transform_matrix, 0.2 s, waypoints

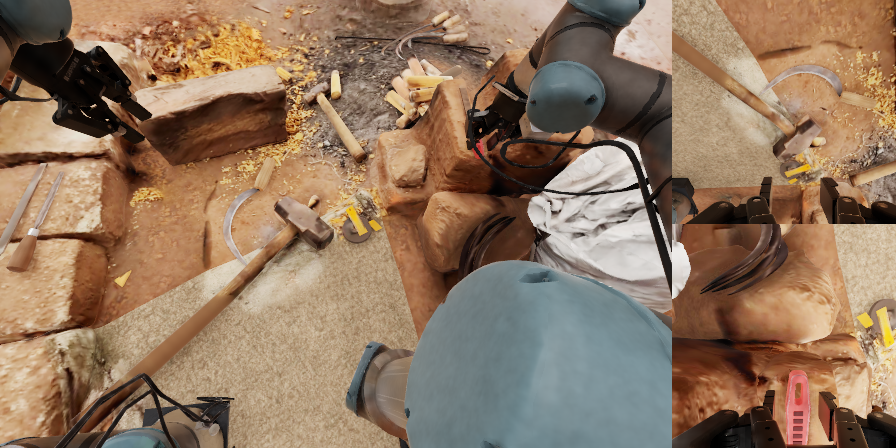R 510 -380 347, 14 -1 -99, 7 100 0, 40. L 478 250 450, -4 -47 -88, 100 -7 0, 43. Camera 87 4 844, 45 -11 -89, -10 -99 7
right matrix: -0.988 0.074 0.139 0.510 0.073 0.997 -0.008 -0.380 -0.139 0.003 -0.990 0.347; gripper: 0.040
left matrix: 0.064 0.997 -0.038 0.478 0.880 -0.074 -0.469 0.250 -0.471 -0.003 -0.882 0.450; gripper: 0.043

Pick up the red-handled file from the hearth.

right matrix: -0.988 0.073 0.137 0.511 0.072 0.997 -0.009 -0.380 -0.137 0.001 -0.991 0.344
left matrix: 0.063 0.997 -0.038 0.478 0.880 -0.074 -0.469 0.250 -0.471 -0.003 -0.882 0.450
